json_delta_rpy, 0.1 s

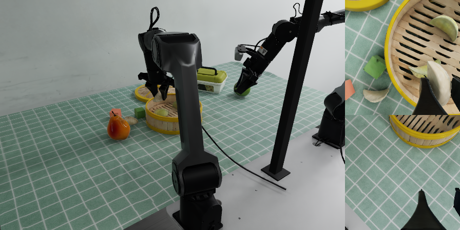R 228 -73 162, 34 34 -88, 69 -72 -1, 37. L 424 123 115, 17 -24 -95, -88 -48 -4, 29. Camera -335 594 511, 72 -50 -47, -57 -82 0

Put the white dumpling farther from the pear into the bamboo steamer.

{"left": {"position": {"x": 4.1, "y": -5.4, "z": -4.5}, "rotation": {"roll": -0.3, "pitch": 0.0, "yaw": 1.0}, "grip": 0.27}}
